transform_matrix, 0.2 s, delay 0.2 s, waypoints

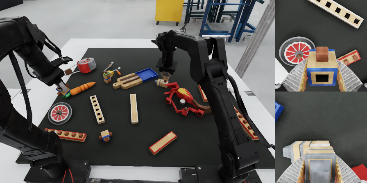R 512 -130 83, 26 -9 -96, -36 -93 -1, 31. L 241 319 203, 22 -14 -97, -56 -83 -1, 31. Camera -195 -3 566, 75 4 -66, 4 -100 -1
right matrix: 0.897 -0.358 0.260 0.512 -0.347 -0.934 -0.090 -0.130 0.275 -0.009 -0.961 0.083; gripper: 0.031
left matrix: 0.800 -0.560 0.216 0.241 -0.543 -0.828 -0.137 0.319 0.256 -0.007 -0.967 0.203; gripper: 0.031

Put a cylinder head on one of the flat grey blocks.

right matrix: 0.901 -0.359 0.241 0.511 -0.347 -0.933 -0.094 -0.131 0.259 0.001 -0.966 0.073; gripper: 0.000
left matrix: 0.804 -0.558 0.206 0.240 -0.541 -0.830 -0.137 0.319 0.247 -0.001 -0.969 0.203; gripper: 0.000
